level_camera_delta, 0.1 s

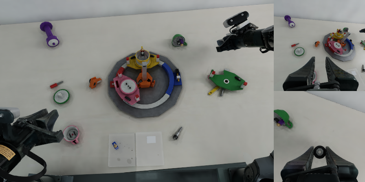R 322 639 524, -30 76 58, 87 -3 49, 29. L -247 479 166, 24 55 80, 97 -19 -15, 27. Camera 695, -4 90 43, 100 4 0

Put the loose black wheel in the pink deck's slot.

R472465495502490490471 L505507501487493489501
